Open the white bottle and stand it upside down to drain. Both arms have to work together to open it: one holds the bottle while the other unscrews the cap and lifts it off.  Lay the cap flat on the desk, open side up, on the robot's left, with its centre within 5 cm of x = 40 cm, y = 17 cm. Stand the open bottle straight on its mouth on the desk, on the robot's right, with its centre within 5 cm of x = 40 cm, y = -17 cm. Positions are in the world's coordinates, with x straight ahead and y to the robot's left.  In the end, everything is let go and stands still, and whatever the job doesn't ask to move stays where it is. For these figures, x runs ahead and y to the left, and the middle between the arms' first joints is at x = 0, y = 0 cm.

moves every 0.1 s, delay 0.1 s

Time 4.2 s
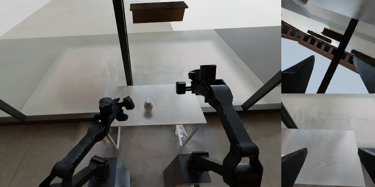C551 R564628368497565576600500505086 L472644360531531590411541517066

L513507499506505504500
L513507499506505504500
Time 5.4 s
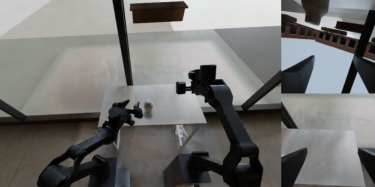C551 R564628368497565576600500505086 L486652359544516588411522540066

L512506499506504503500
L511506499505504503500
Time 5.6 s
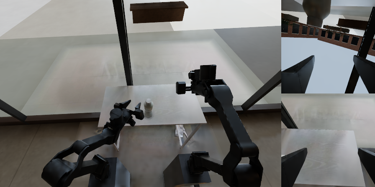C551 R564628368497565576600500505086 L489654358547512588412518545066

L510505499505503503500
L509504500505502502500
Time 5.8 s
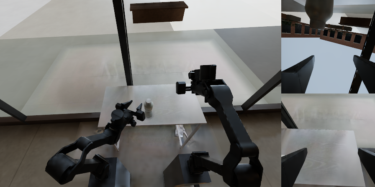C551 R564628368497565576600500505086 L491655358549510587413515548066

L508504500504502502500
L507504500503502502500
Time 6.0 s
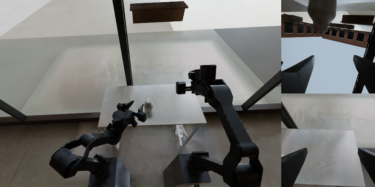C551 R564628368497565576600500505086 L493656358551508586414512549066

L506503499503502502500
L506503499503502501500
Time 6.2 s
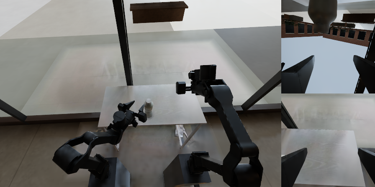C551 R564628368497565576600500505086 L494657358551507586414510551066

L506503500503501501500
L505503500503501501500
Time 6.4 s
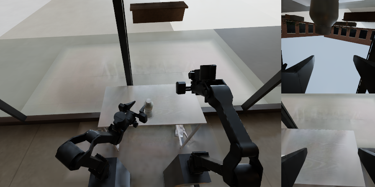C551 R564628368497565576600500505086 L495657358553506585415508552066

L503502500
L502501500502501500500
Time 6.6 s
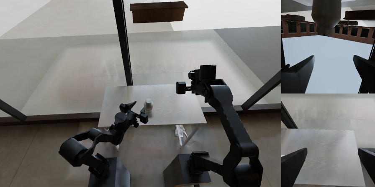C551 R564628368497565576600500505086 L496658358553505585415507553066

L503501500
L504502499502501501500
